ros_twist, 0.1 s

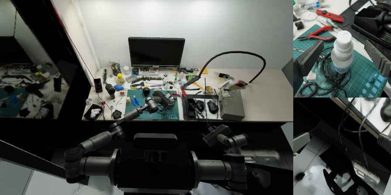R 312 -398 131, 57 0 -82, 49 -80 34, 92. L 574 -151 140, 47 -61 -64, -79 -62 1, 57. Camera -147 21 1200, 57 3 -82, 3 -100 -1

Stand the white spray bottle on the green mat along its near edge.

right_twist: {linear: {x: 0.000, y: 0.000, z: 0.000}, angular: {x: 0.00, y: 0.00, z: 0.00}}
right_gripper: {position: 0.092}
left_twist: {linear: {x: 0.004, y: 0.000, z: -0.011}, angular: {x: 0.00, y: 0.00, z: 0.00}}
left_gripper: {position: 0.056}
